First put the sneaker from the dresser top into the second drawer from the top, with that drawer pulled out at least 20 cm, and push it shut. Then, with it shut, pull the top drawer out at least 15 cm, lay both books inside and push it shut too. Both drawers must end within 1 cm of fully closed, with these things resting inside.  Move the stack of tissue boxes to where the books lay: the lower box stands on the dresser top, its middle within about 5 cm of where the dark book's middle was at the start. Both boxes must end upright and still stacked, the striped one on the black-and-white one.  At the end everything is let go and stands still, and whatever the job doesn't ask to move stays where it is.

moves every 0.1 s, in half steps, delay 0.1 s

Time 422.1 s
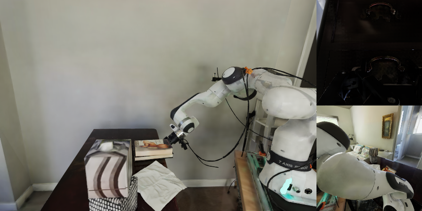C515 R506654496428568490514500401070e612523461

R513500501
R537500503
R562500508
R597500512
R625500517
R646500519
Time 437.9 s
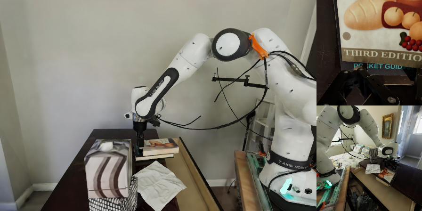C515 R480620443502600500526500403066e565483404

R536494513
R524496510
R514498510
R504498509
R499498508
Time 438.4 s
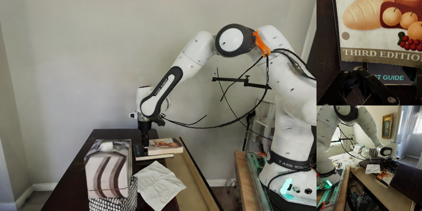C515 R486619444502600500526500403066e568480405

R499498508
R499500508
R499500508
R497498507
R497498507
R498500504
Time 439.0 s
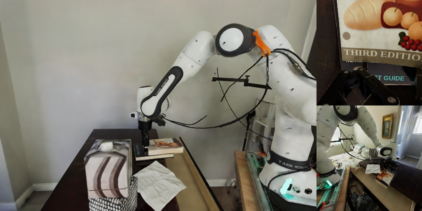C515 R486619445501600501526500403066e568479405

R497500502
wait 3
R484482499
R472466495
R471440494493506497500
R476422490485514493500
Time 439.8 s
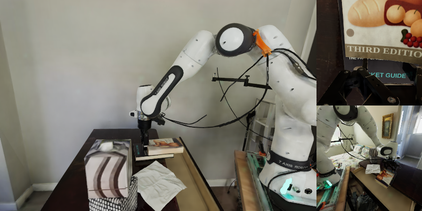C515 R485617446501600501526501404066e568479405

R495396493469530490500
R510376497454544486500
R541388506443554489500
R563404509438558492500
R586440508436560499500
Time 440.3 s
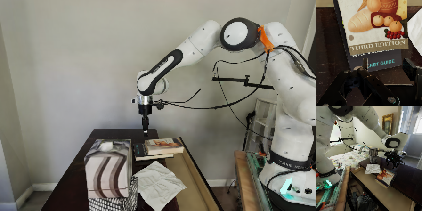C515 R489598448506598481506480402066e575474408

R600464503433560503500
R613480501436558511500
R621486498438558517500
R625484497442558522500
R626478499445560526500
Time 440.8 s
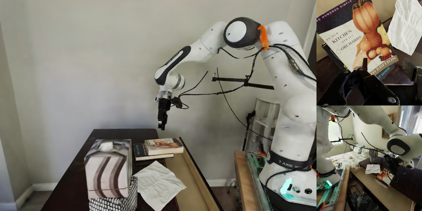C515 R512594455490584446472445421066e587470419

R619476502450562533500
R611476505454566535500
R594488505461568538500
R578498506464568540500
R556526507470570541500
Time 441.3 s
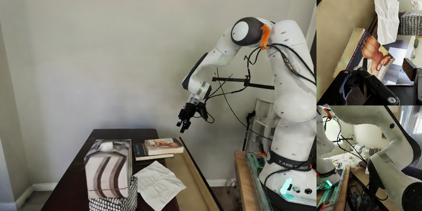C515 R536594458456562436460422452066e600466425

R542550507476570542500
R517582510482570540500
R498606511484570540500
R485602513489560532500
R479590515491550529500e510592586
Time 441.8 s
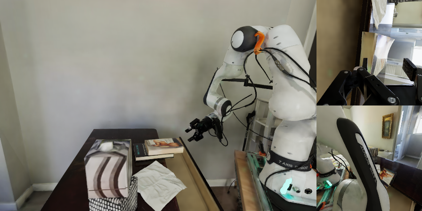C515 R547607458416537460466407484066e608472436

R475556520495532521500e510566559
R474522526498520514500
R476500532500512510500
R475490535501508509500
R476490532503508508500
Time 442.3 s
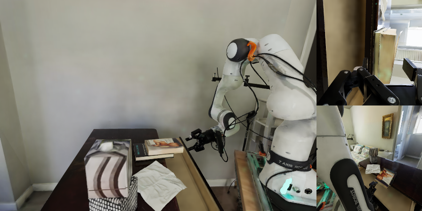C515 R547617456409530471471404492066e608482445

R479490529500508507500
R485494520501506504500
R492498513
R497502507
R500504503
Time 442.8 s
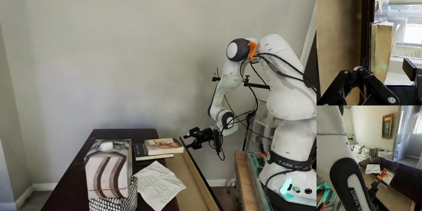C515 R544615460407527475474404492066e609482445

R500506500
R499504498
R499504498
hold
hold
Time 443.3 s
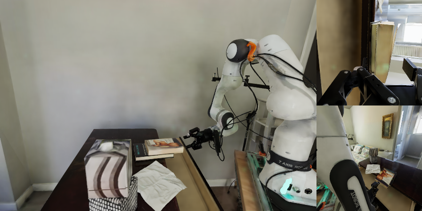C515 R544616460407527475474404492066e609482445

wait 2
R477504495
R453508489500498500500
R440512484
R436518482
R443522482501496494500
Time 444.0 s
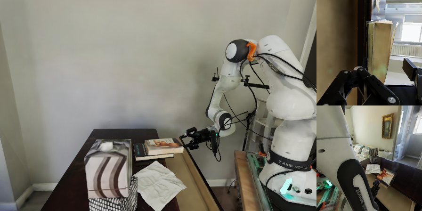C515 R538615459406525475476403493066e607483445

R451524483501496494500
R461520486501498494500
R468518489
R481514494501498494500
R490514497503498493500
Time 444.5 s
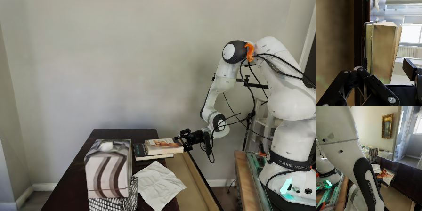C515 R529617457406524474477403493066e603485445

R497512500503498493500
R499512498501498494500
R500512497501498494460
R499512496501498494460
R499510496501498494460
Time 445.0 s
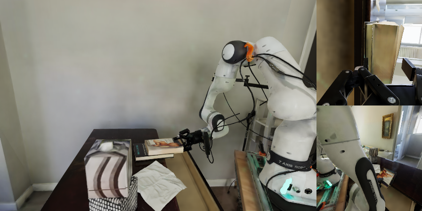C515 R529617457407525474476403493058e603485445

R499506496500500497460
R499502498500500497460
R498496501500500500463
R500496500500500500463
R500498500500500500463
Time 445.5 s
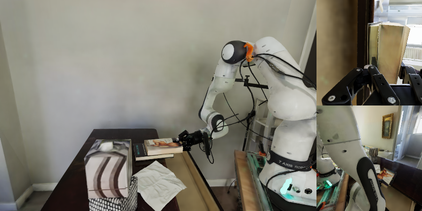C515 R529619456407527474475404492037e602485445

hold
hold
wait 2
R503480500500500503490
R506462501
R515438504497500507490
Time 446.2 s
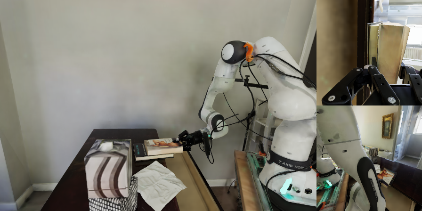C515 R529618456407526474475404492037e602485445

R525418504497500510490
R537410503497500510465
R547408501497498510467
R545430495497498507469
R536446492497498507470
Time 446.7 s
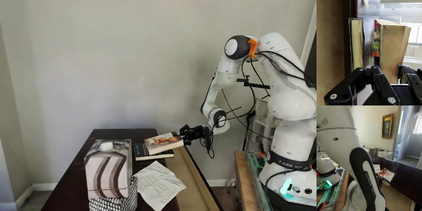C515 R529609459406523475478403493030e604480442

R525458487497498507470
R516464484496496508490
R514466485497496507490
R512466486497496507490
R511468492497496507490
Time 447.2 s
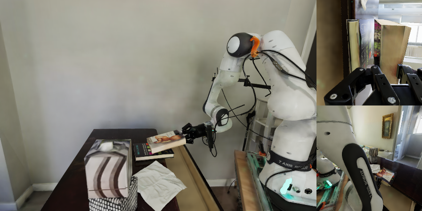C515 R533606458406522474479403493030e606477440

R508476497
R502486499
R497496500
R495502496
R496504498
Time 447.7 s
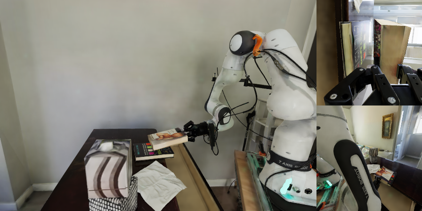C515 R534602458406520473481402494030e608475440

R497504500
R500506503
R500506503
R500506503
R500506503
R500506503
R500506503
R500506503
R500506503
R500506503
R500506503
R500506503
R500504503
hold
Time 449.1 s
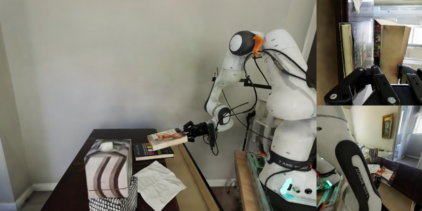C515 R534602458406520473481402494030e608476440

hold
hold
hold
R520490525500504497490
R537480549502508496490
R562468581501512494490
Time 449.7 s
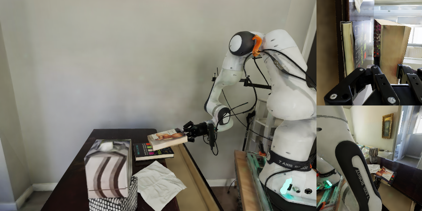C515 R534603458406520473481402494030e608476440

R580454600503512493490
R588448614503514493490
R587446620501516492490
R578456621502516486490
R570468620502516482490
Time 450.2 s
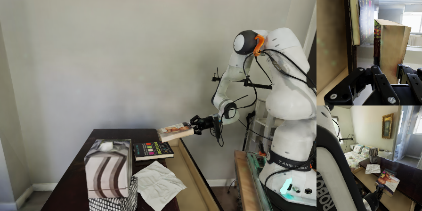C515 R548599477405526482475403495030e614473439

R554500611503514473490
R539526604504514468490
R514558571503508466490
R491582543502504464490
R472600515502500464490
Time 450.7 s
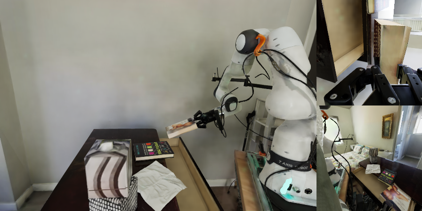C515 R560601500410543494457410496030e615473439

R460608502500498466490
R453598499501498477490
R452582502502500489490
R453570506
R455564510
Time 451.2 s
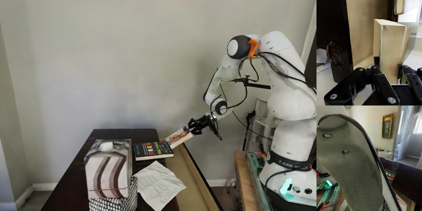C515 R553618499419558491442419495030e607479442

R452560512
R448558510
R449550507504504495514
R450544506505502489506
R452538505507502485506
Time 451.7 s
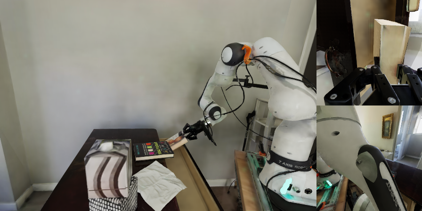C515 R546627499419558491442419496030e603486446

R453534503505504482500
R453536499505504482500
R453540496502504482500
R452544495503504483512
R453546496501504484512
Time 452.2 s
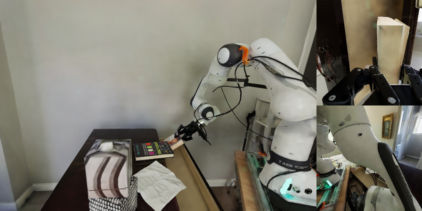C515 R538631500425565492435424494035e597488444

R453548496502504486512
R454548498502504486500
R454548498502504489507
R454546498501504492500
R456546497501504494505
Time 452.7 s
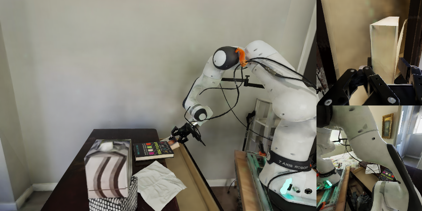C515 R529637499430571493429430493053e590492443

R456546497
R459544497500504497505
R460544499
R463542499502504499500
R464542498
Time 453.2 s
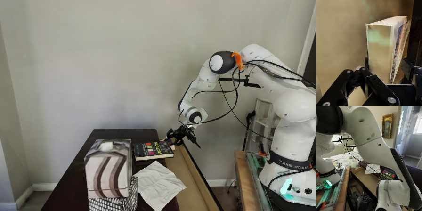C515 R521642499431572492429430493060e586497444

R464540498501504502500
R466538497
R466536497501504502505
R468534496501504502505
R475528496
